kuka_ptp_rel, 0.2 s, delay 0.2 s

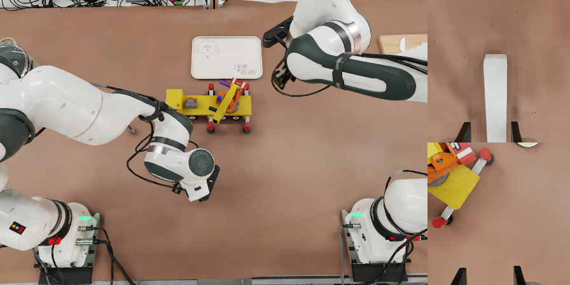R joints -9 -8 45 -127 7 121 -3, 400 -217 262, 0 0 -100, 58 -82 0, 46. L joints -27 23 -43 -139 42 134 7, 157 146 22, 12 28 -95, -93 37 -1, 40. Camera -86 10 1033, 35 1 -94, -1 -100 -1

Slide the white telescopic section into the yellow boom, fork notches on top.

R: PTP_REL {A1 -0.02, A2 0.00, A3 0.00, A4 0.00, A5 -0.08, A6 0.00, A7 0.00}
R: GRIP(45.9)
L: PTP_REL {A1 -0.05, A2 0.01, A3 0.04, A4 0.02, A5 0.02, A6 0.02, A7 -0.02}
L: GRIP(39.6)
